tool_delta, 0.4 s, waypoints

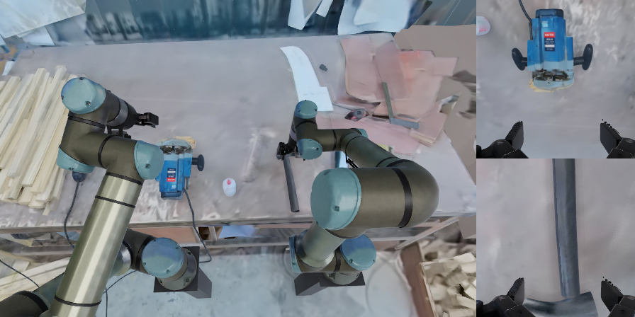R 214 991 617, 0 100 0, -100 0 1, 87. L -333 658 545, 0 88 47, -100 0 -1, 88. Camera 1080, -2 85 53, 100 3 0

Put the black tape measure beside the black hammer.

R354398480500500543499
